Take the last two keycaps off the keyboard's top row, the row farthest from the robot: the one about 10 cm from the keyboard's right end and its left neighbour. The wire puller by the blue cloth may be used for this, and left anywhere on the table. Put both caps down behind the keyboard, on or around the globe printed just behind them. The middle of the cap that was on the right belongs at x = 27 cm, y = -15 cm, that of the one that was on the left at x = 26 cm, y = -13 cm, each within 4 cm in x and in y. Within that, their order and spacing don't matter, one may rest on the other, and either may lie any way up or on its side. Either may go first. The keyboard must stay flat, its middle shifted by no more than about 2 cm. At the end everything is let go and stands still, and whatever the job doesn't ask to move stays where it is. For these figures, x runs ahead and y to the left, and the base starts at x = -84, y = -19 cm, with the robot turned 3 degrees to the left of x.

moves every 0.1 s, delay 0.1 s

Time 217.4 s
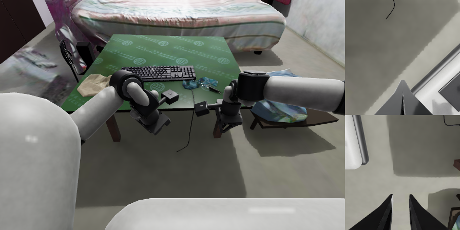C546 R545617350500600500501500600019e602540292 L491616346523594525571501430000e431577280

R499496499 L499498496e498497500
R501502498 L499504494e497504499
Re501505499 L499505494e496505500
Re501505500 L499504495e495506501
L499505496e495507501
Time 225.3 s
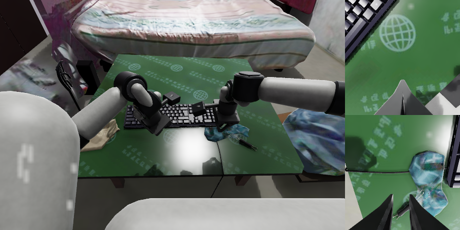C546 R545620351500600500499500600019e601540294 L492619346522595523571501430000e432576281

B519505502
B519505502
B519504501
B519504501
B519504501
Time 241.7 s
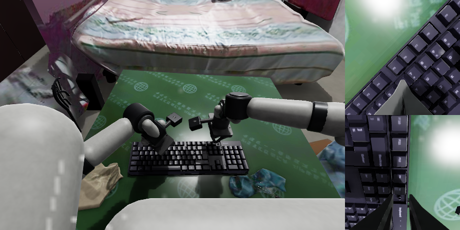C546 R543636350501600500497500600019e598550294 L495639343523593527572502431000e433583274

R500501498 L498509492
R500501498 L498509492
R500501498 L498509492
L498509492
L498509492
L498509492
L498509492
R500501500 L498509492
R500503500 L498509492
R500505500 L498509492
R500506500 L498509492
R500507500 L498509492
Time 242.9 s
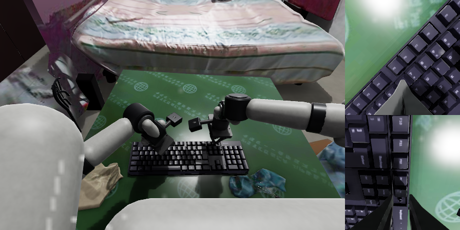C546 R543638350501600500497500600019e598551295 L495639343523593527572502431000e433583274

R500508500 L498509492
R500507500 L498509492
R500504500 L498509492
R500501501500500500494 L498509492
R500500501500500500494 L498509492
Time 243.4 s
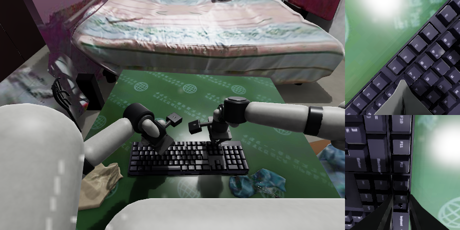C546 R543640349501600500497500600018e597553294 L495639343523593527572502431000e433583274

R500500501500500500491 L498509492
R500500501500500500492 L498509492
R500500501500500500493 L498509492
R500500500500500500495 L498509492
R500500500500500500504 L498509492
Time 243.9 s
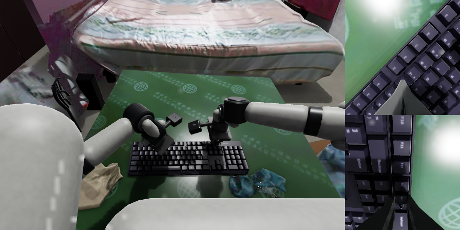C546 R543640349501600500497500600014e597553294 L495639343523593527572502431000e433583274

R500498500 L498509492
R500497500 L498509492
R500494500 L498509492
R501493500 L498509492
R499491499 L498509492
R499487500 L498509492
R499484501 L498509492
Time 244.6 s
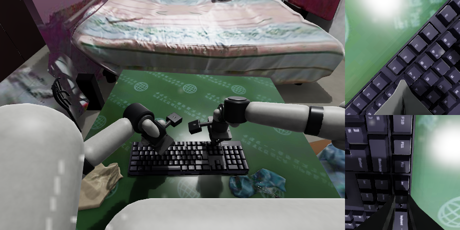C546 R543639349501600500496500600014e597552294 L495639343523593527572502431000e433583274

R500484500 L498509492
R502491499 L498509492
R503495499 L498509492
R502498498 L498509492
R502498498 L498509492
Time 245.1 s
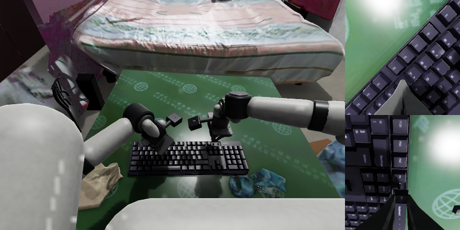C546 R543635350501600501495499600014e598550295 L495639343523593527572502431000e433583274

R501498498 L498509492
R502498498 L498509492
R501498499 L498509492
L498509492
L498509492
L498509492
R504499514 L498509492
R508499529 L498509492
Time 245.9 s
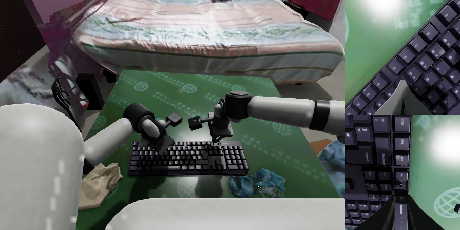C546 R543635350501600500496500600014e598549295 L495639343523593527572502431000e433583274

R510498538 L498509492
R505501535 L498509492
R504505534 L498509492
R505506533 L498509492
R502504519 L498509492
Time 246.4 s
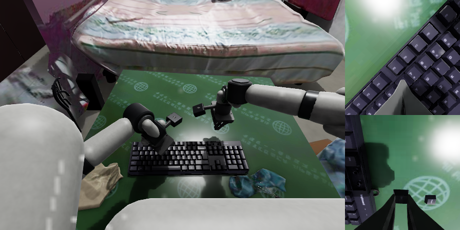C546 R549635367501600500498500600014e593550299 L495639343523593527572502431000e433583274

R499510511 L498509492
R499515510 L498509492
R501516511 L498509492
R501515508 L498509492
R499512507 L498509492
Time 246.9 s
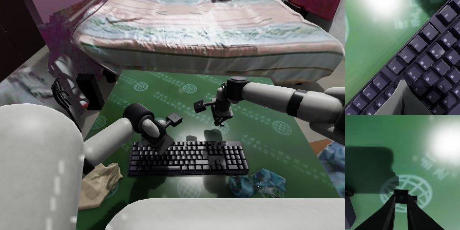C546 R550638374501600500498500600014e588553302 L495639343523593527572502431000e433583274

R498510506 L498509492
R498509505 L498509492
R498508503 L498509492
R499508501 L498509492
R499510500 L498509492
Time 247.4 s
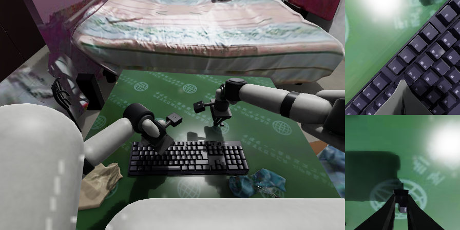C546 R550642377501600500497500600014e585555303 L495639343523593527572502431000e433583274

R499510500 L498509492
R498507500501500500514 L498509492
R498504501501500500506 L498509492
R499503501 L498509492
R498502501 L498509492
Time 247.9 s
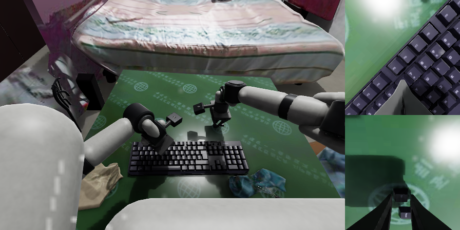C546 R550644377501600499497501600022e584556303 L495639343523593527572502431000e433583274

R499502501 L498509492
R500502500 L498509492
R500502500 L498509492
L498509492
L498509492
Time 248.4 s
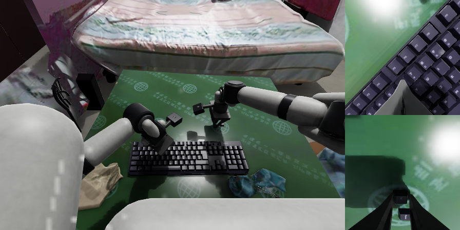C546 R550644377501600500497500600020e584556303 L495639343523593527572502431000e433583274

L498509492
L498509492
L498509492
L498509492
L498509492
L498509492
R500493500 L499500496
R500487500 L500492500
R499471500 L498477497
R502459500 L495464496
R502453502 L495459492
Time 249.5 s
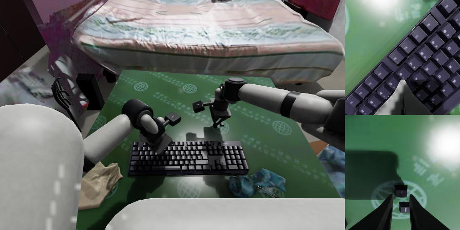C546 R549638377501600500497500600020e586554303 L492634341520595524573501432000e433583274

R503455501 L493465485
R503475498 L494481488
R502489497 L494492495
R501497496 L500498496
R500500495 L501500496
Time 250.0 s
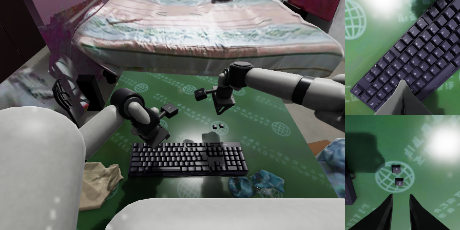C546 R550626379501600503497497600020e588547303 L490625339522594525573502431000e431583272

R500500496 L501500497
R500500496 L502499497
R500499498 L501499498
R501499498
hold
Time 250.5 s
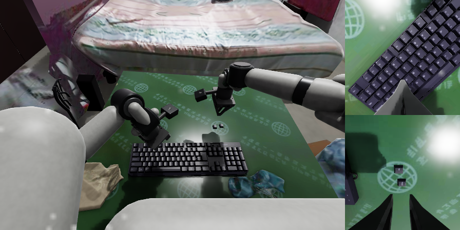C546 R550627378501600501497499600020e588547303 L491625338522595524572501431000e431583272

hold
hold
hold
hold
hold
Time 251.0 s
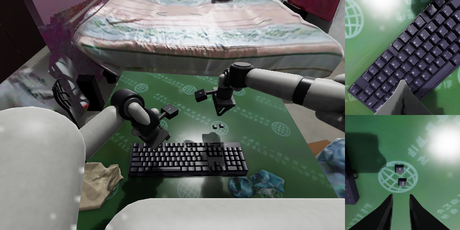C546 R550627378501600501497499600020e589547302 L491625338522595524572501431000e431583272

hold
hold
hold
hold
hold
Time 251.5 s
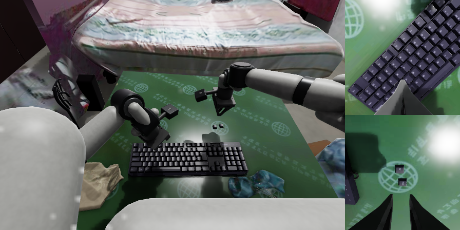C546 R550627378501600501497499600020e589547302 L491625338522595524572501431000e431583272

hold
hold
hold
hold
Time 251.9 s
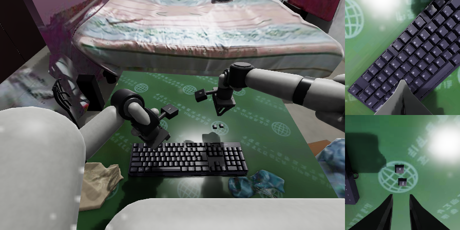C546 R550627377501600501497499600020e589547302 L491625338522595524572501431000e431583272

hold
hold
hold
hold
hold
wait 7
done
